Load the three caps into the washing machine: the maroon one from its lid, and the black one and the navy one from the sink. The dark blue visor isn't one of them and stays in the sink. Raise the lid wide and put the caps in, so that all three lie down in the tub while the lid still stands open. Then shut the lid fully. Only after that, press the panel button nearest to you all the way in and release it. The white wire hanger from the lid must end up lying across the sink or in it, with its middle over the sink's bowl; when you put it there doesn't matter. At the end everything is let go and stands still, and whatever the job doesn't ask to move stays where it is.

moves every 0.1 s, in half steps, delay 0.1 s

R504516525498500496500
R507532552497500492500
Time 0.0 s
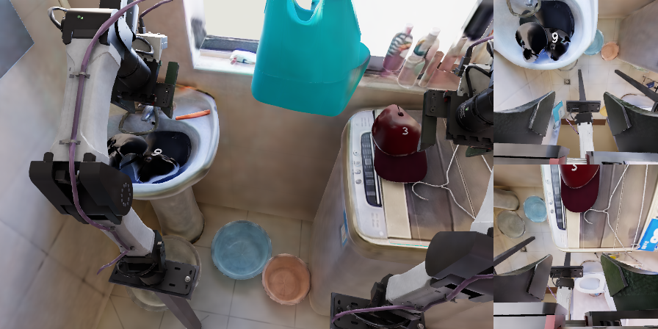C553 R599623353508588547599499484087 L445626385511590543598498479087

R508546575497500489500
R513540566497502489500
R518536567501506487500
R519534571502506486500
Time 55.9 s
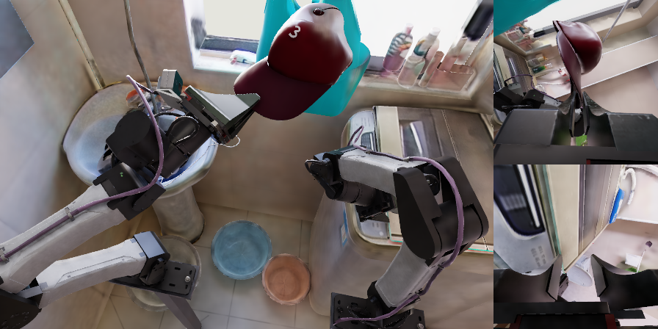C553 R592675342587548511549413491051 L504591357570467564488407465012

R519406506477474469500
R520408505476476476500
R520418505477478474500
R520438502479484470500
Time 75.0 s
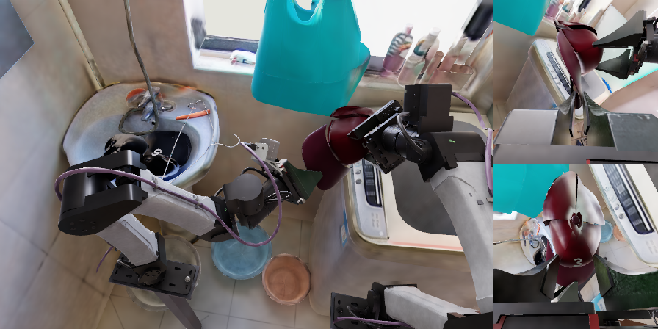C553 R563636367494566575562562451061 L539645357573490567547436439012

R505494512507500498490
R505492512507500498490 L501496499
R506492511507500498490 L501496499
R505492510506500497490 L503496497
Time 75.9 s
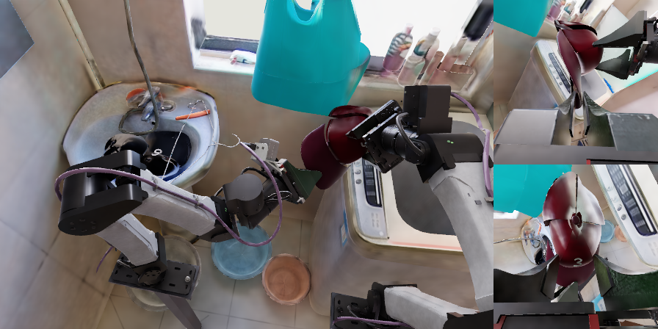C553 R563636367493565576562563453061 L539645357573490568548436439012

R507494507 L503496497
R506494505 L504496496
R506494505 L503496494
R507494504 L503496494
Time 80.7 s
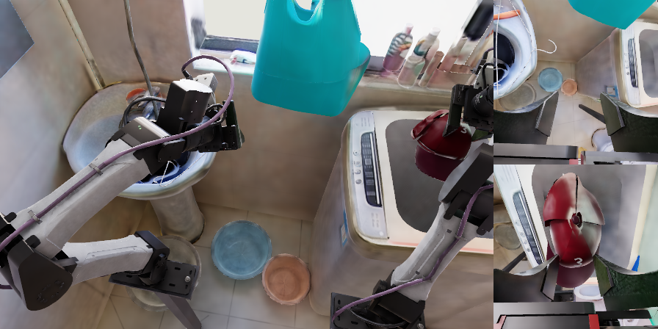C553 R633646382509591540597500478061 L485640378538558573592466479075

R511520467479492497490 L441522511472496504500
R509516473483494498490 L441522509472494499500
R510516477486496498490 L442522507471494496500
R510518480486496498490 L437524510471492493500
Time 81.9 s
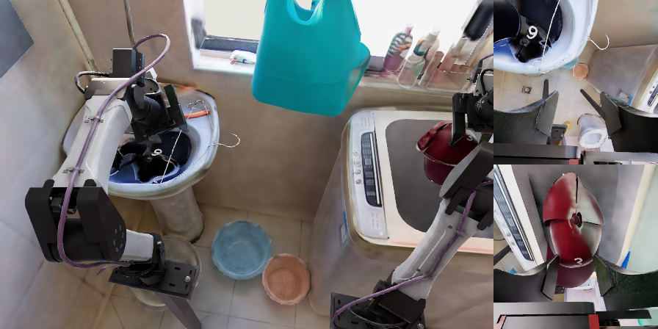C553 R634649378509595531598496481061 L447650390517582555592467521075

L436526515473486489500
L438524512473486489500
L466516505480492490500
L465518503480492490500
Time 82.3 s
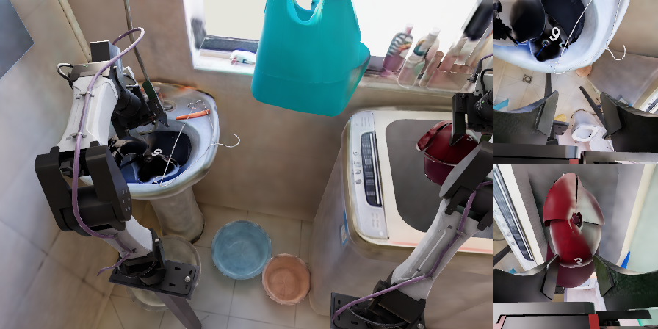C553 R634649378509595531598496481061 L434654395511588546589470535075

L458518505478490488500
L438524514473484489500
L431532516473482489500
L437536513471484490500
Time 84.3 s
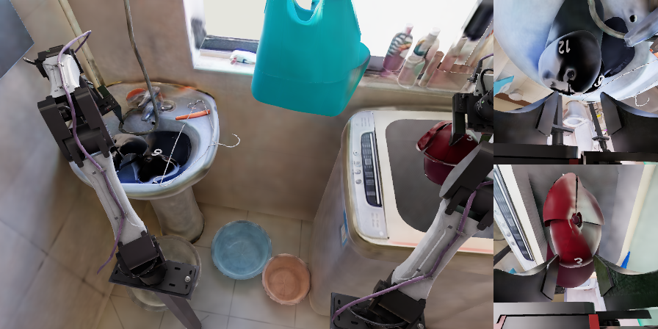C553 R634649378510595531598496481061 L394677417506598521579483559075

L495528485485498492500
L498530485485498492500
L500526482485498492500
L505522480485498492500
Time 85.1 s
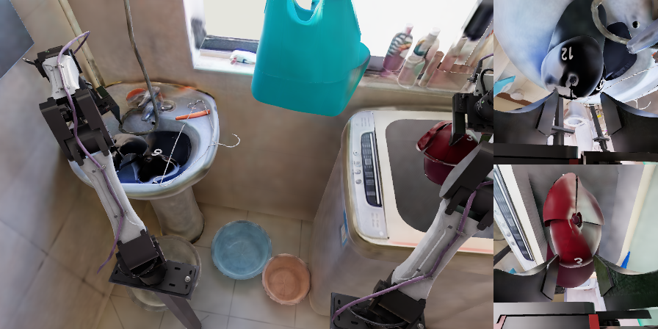C553 R634649378510595531598496481061 L392679418505598519579484560075

L507518480488498492500
L506516484490500493500
L507512490494500495500
L504502496
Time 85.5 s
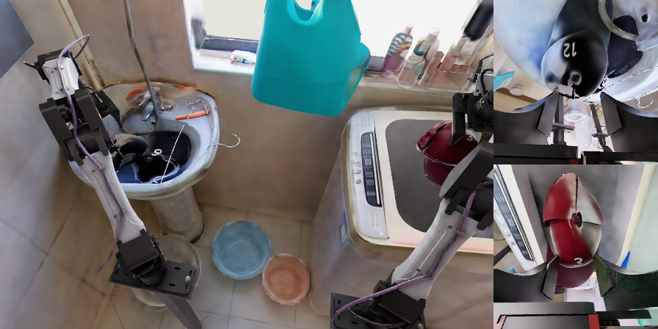C553 R634649378510595531598496481061 L392682415508599513578485561075

L501496501
L501494501
L501496501
L500496500
L500496500
L501496501
L501496501
L500496500
L500496500
R500530500 L499514501
R500560500 L496532504
R501584499499500501490 L492544509506502500500
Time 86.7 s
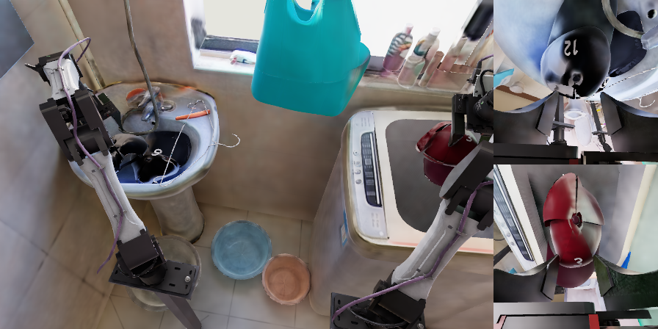C553 R633654377507596528598498481061 L393684413510599510577486562075

R508552510506500497490 L487530520510502504500
R514540518512500492490 L486526525513500504500
R515544519515500489490 L486524530513500504500
R511564512510500492490 L490532529511500502500
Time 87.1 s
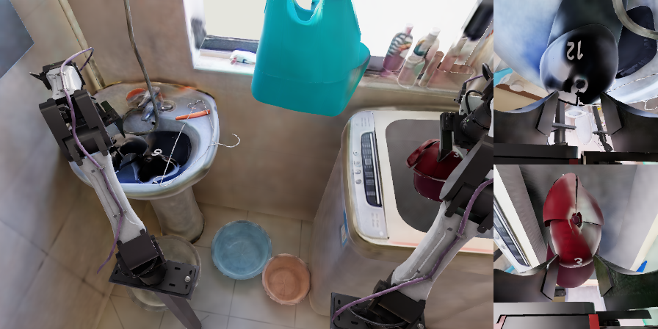C553 R633666376506597525598499481061 L393689412511599510578486561075

R511546512510500492490 L489524527511500502500
R514546518511498491490 L491530525510500504500
R514556518510498492490 L493532526510500504500
R511574512507498493490 L494536524509500502500
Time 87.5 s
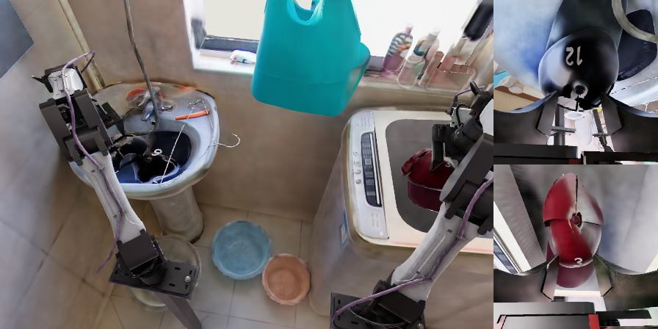C553 R633676376506597525598499481061 L393692413511599511578485561075

R509554511505498494490 L493526526509500502500
R511560512505500494490 L494528527509500502500
R513572512505500494490 L496536526509500502500
R509598505 L497542524507500501500
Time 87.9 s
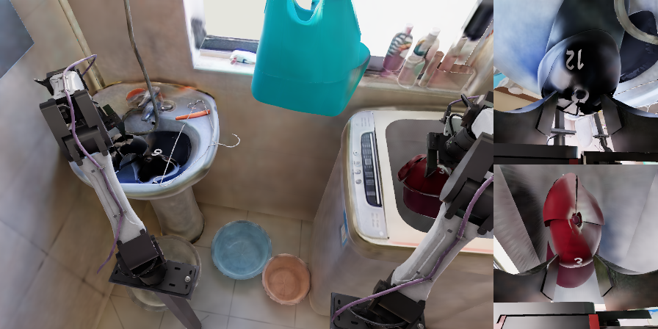C553 R633684377507596528598498481061 L393694413510599511578485561075

R506584503 L497538524506500503500
R507588507500498497490 L496538529507500504500
R509590508500498497490 L496544529507500504500
R509604505 L496552529506500503500
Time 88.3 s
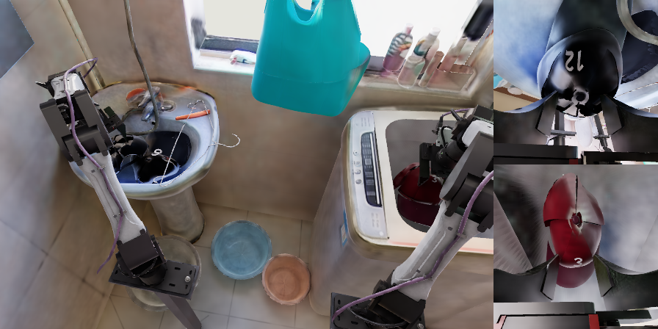C553 R634695377507596527598498481061 L393696413511599511578485561075

R506588500 L494548527506500503500
R504588498 L496550529506500503500
R506588503498498496490 L496554529506500503500
R507602501 L497558527
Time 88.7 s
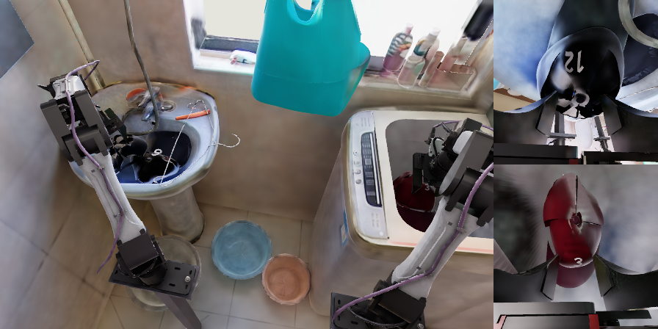C553 R634706378507596527598498481061 L392698414510599512578484561075

R504588496 L498554526
R502590491 L498548523
R504590496 L497542521
R504604496 L498540520
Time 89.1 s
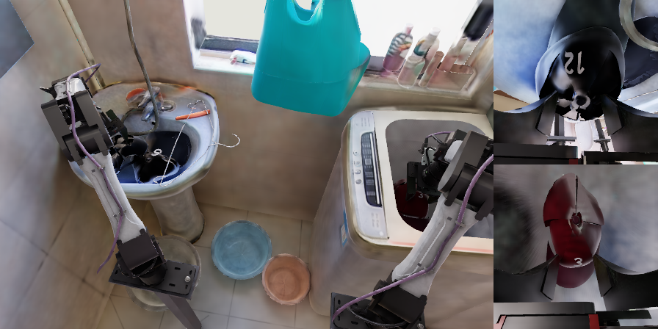C553 R634718378507596526598498481061 L392700414510599513578484561075

R501588490 L498540520
R499588489 L498540520
R504588493 L498534517
R504602496 L498524511
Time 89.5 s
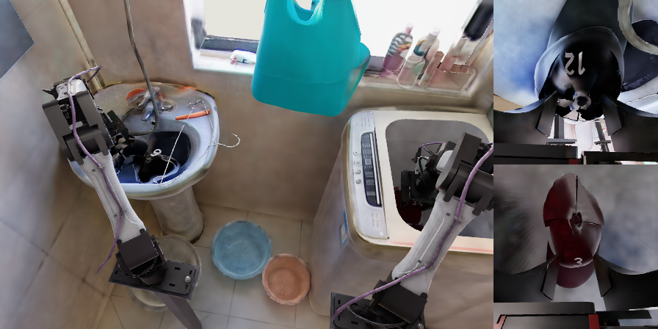C553 R634730378507596526598498481061 L393703416511598514578483560075

R501586490 L498514509
R501584490 L496506504501498501460
R504582496 L496504502501498501460
R507596498 L493502499499498501460
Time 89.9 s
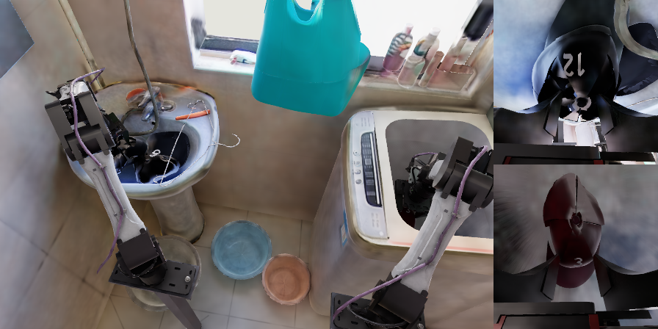C553 R634742377506597525598499481061 L394705418511598516578482559037

R506580497 L494500495497498503463
R507578498 L491500492496498502468
R512576505503498494490 L491498492496498502469
R513590509504498493490 L491498492496498502469
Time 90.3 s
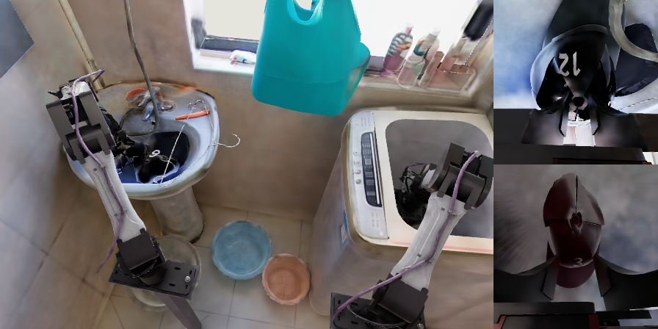C553 R634754377505597524598499481061 L394705418511598516578481559032

R507574498 L493498493
R502578491 L491498495
R505580494 L491498495
R508592500 L493498493
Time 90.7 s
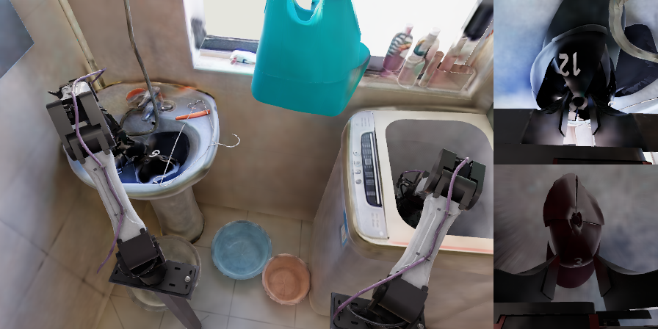C553 R634766377506597525598499481061 L394705419511598516578481559031

R504576493 L493496493
R499568489 L493498493
R502558491 L494498495
R507556498 L494498495
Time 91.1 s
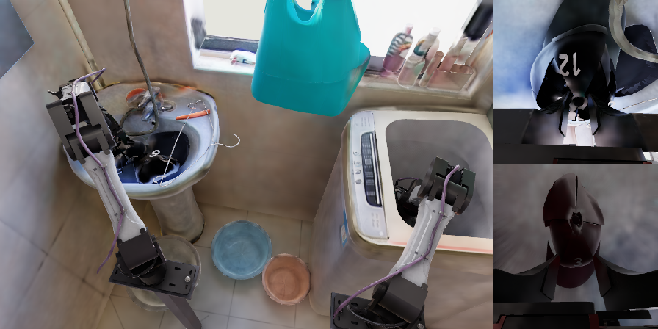C553 R634776377506597525598499481061 L394705419511598516578481559031

R502554491 L494496495
R499544486 L495498493
R498540485 L494498495
R499536486 L495498493
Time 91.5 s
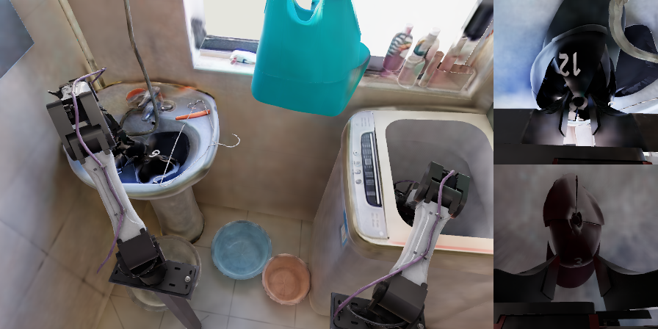C553 R634781378506596525598499481061 L394705419511598516578481559031

R501536490 L495498493
R499536486 L495498493
R498536485 L495498493
R498536485 L497498494
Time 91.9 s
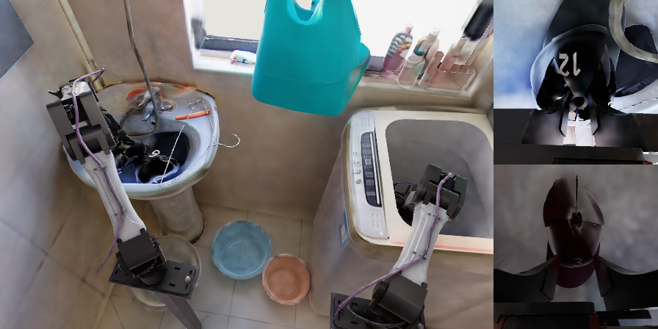C553 R635784378507596526598498481061 L394705419511598516578481559031

R498532485 L497498494
R498526485 L497498494
R498520485 L497498494
R498518485 L497498494
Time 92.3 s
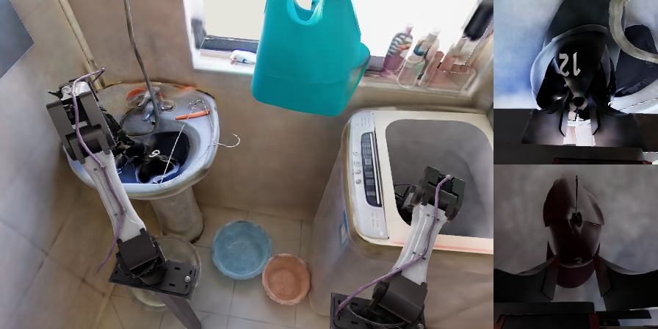C553 R635785378507596526598498481061 L394705419511598516578481560031

R498518485 L497498494
R498518485 L497498494
R498512487 L497498494
R498506490 L497498494
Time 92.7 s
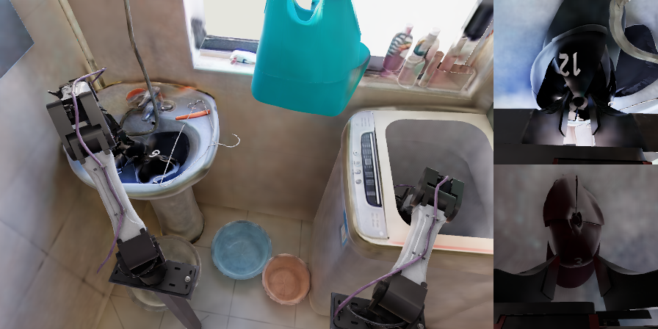C553 R634788377507596525598497481061 L394705419511598516578481560031

R501502496 L497498494
R498500496 L498498496
R498500496 L498498496
R498500496 L498498496
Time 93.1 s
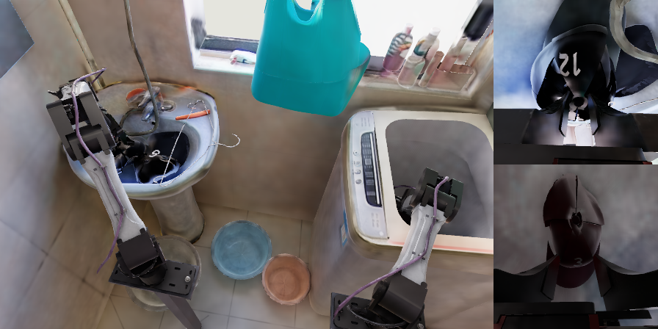C553 R634788377508596526598497482061 L394705419511598516578481560031

R498500496 L498498496
R498500496 L498498496
R498500496 L498498496
L498498496
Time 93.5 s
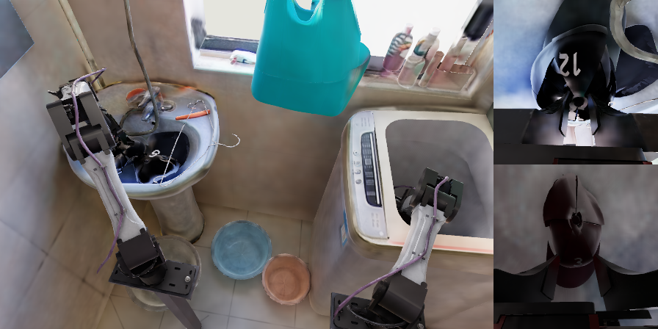C553 R634788377508596526598497482061 L394705419511598516578482560031

L498498496
L498498496
R500500497499500501526 L495476482489500503490
R500500497499500501526 L493456469478500507490
R500500497499500501524 L491434457469502507490
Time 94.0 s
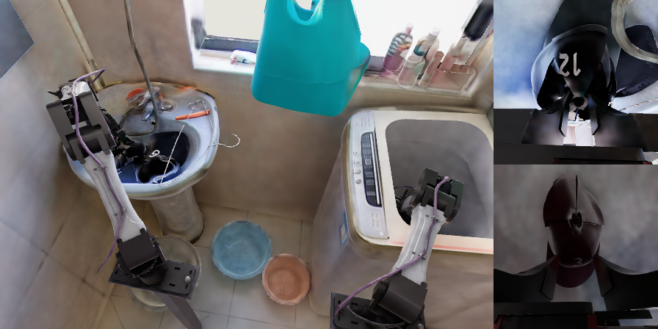C553 R634788377508596526598497482085 L391703417507599512578487561031

L503428455469502502490
L514434445474504496490
L521440435480504490490
R499460499 L525424439498504485490
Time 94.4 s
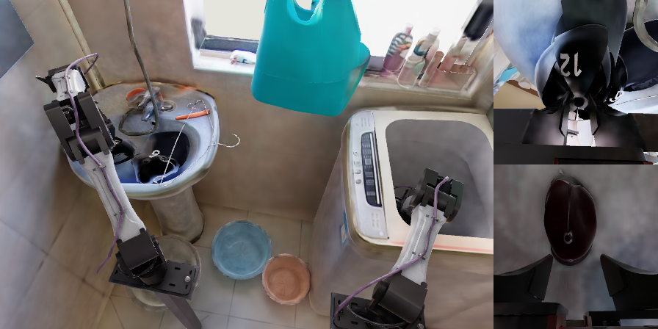C553 R635788377508596526598496482086 L388694411501600501578499563031

R499422501 L523394442513504482490
R502382504 L529370465533506481475
R520346532507500495500 L533364476544508481475
R529328540511500494500 L547376505558512480475
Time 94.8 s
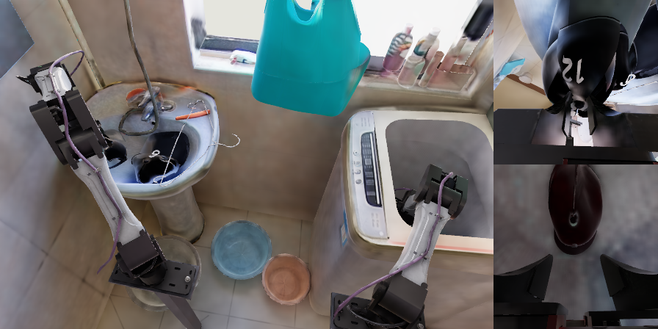C553 R632778372506597522598498482086 L384681398502600503575496566025

R524330527510500495500 L563388532568518478490
R510356507 L581412557571528478479
R503378494 L593430576573536479480
R497394492 L600440583571542481480
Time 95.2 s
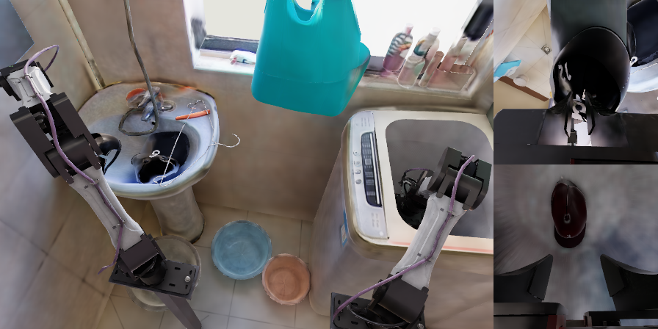C553 R636755375509596526598496481086 L386672390503599514575489566021

R495422493 L588446588564538483490
R497416497 L591444590564542485490
R498408496 L598444589566544487490
R498392493 L609442582569550487490
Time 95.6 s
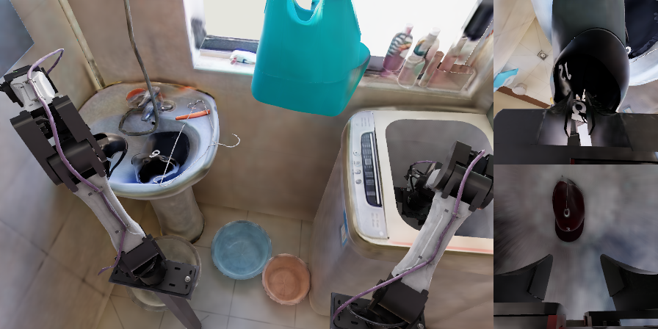C553 R635745373508597524598497482086 L391672389505597522579483558021

R501408501 L596438584566544487490
R501408501 L593436584567546488490
R496408496 L596438584567548488490
R492398490 L609440579567552488490
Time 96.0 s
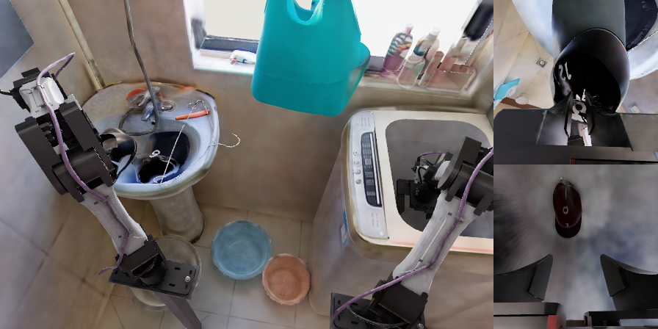C553 R636733373509596525598496482086 L398671388506595530585479549021

R494412495 L599438581563548487490
R495408493 L596434582565548488490
R492408490 L599436579566550487490
R494396489 L610436572567554488490
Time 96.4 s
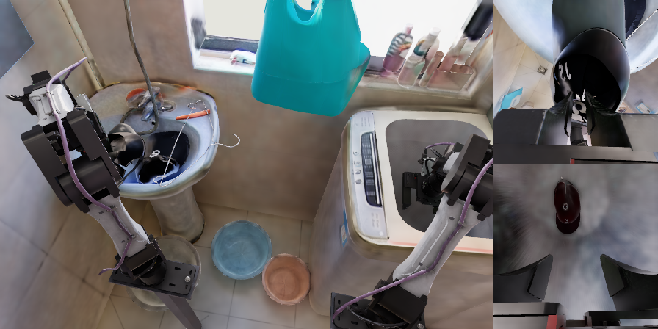C553 R636721372508597524598496482086 L404670387508593537589477539021

R496408496 L602434576563550487490
R497402500 L602430576566552487490
R496396502506498503500 L603430574566554487490
R493384499506496503500 L614432568567558485490
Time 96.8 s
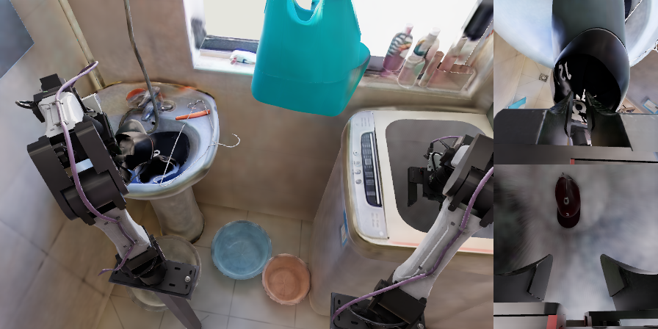C553 R635711370507597523598497482086 L411670386511589543593476527021

R496400504507496501500 L604430570563552487490
R490398502510496504500 L604428570564554485490
R481398497510494507500 L607426567566556487490
R476388494512494508500 L616426562567560485490
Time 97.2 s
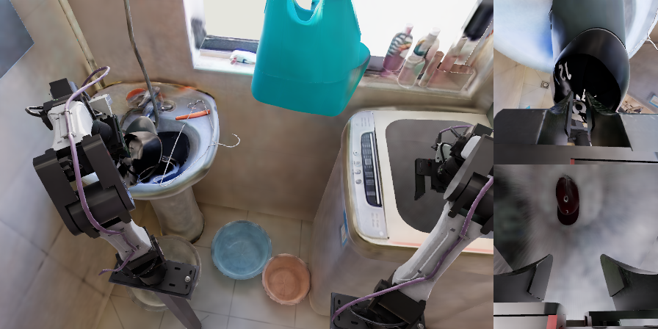C553 R635700368507597523598497483086 L417669386514586550596475516021

R482402502512494505500 L607426564562554486490
R477400501513492506492 L608422563564556485490
R471400496513492509492 L611424560564558485490
R464390489515490511495 L620424552566562487490
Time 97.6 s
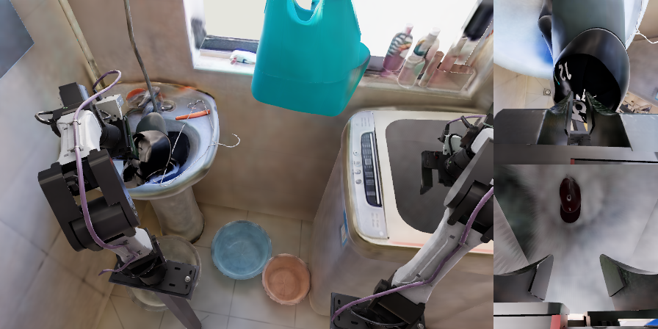C553 R633689367504597526599500485079 L423669386518582555597476504021

R471402496515492508500 L609420555562558486490
R467400497516490509495 L609418555563558487490
R461400492516490512495 L612418552564560485490
R457390488516488512500 L624420545564564485490
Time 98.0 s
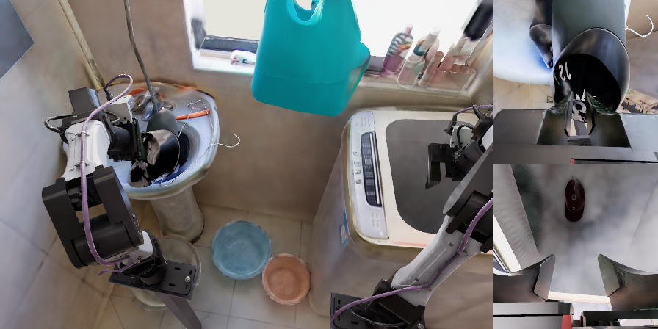C553 R630678365500596529599503488074 L429668385522577560597479492021

R464404492516490509500 L613418545560560484490
R459402492518490510494 L614414544563562484490
R448406488516488515494 L618414542564564485490
R443398486518486516500 L629414536564568485490
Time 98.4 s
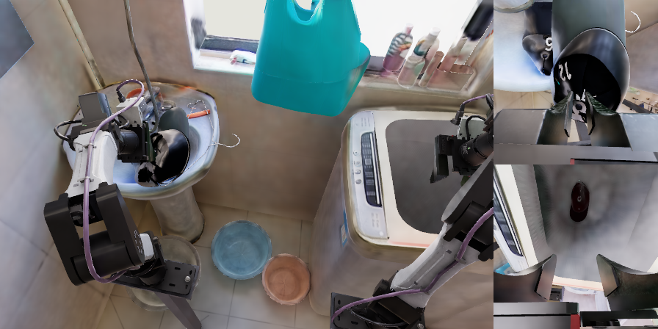C553 R627667363496594533599508492069 L436667385527572564596482480021

R453414490516488512500 L615412537560562484490
R446414489518488513500 L616410535560562484490
R434414486516486518500 L620412531562564486490
R444428490516488515500 L615414528557562484490
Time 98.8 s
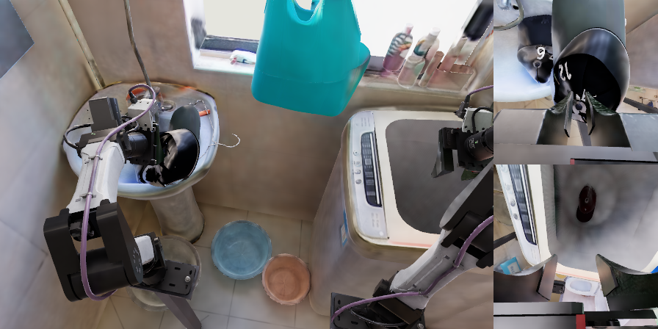C553 R621658361489592537599513497069 L443667385532567566594486469021

R443422492518486513500 L615410525559562483490
R429422489518484516500 L619408524560564484490
R440432495516486515500 L614412523557562484490
R426428492519484517500 L621408518559566486490
